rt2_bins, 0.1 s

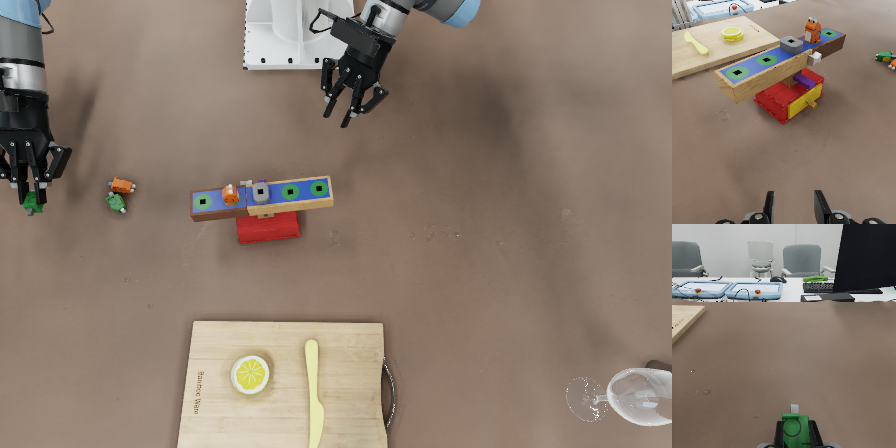R 480 -467 96, 84 -2 -54, -3 -100 0, 24. L 317 64 88, 54 -42 -73, -61 -79 0, 38. Camera 848 10 803, -39 5 -92, 5 100 4

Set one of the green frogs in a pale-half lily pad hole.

0 128 128 128 128 128 128 255 128 128 128 128 128 128 146
